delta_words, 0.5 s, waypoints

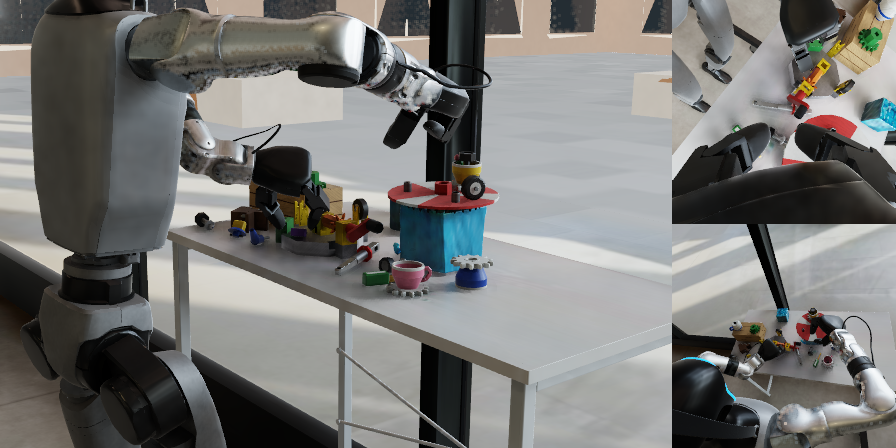R 83 175 1270, -47 76 44, 36 -29 89, 21, tips -25 65 124, -24 92 117, -53 38 50. L -57 327 1424, 12 94 33, 96 -2 -28, 38, tips 23 59 122, 25 102 125, 50 39 48. Camera 372, 0 22 97, 100 -1 0

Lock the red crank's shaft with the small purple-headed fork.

R tipaway 0 open 6i500499500m500500500 L right 2 down 12 away 4 ccw 1 open 7t500501500
